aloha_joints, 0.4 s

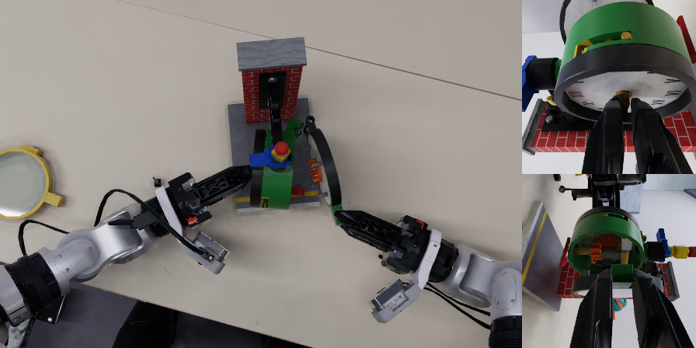R joints -35 -56 32 27 -76 -66 -54, 258 -107 110, 24 97 0, -1 0 100, 14. L joints -28 50 -52 -5 52 -5 23, 295 14 98, 60 -80 3, 8 2 -100, 8. Camera 142 -30 848, 20 4 -98, 18 -98 0
[-0.484, 0.869, -0.904, -0.092, 0.910, -0.081, 0.407, 0.09, -0.603, -0.983, 0.552, 0.465, -1.324, -1.156, -0.948, 0.17]

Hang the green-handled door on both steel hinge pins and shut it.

[-0.484, 0.869, -0.904, -0.092, 0.910, -0.081, 0.407, 0.00, -0.613, -0.985, 0.552, 0.458, -1.317, -1.163, -0.951, 0.00]
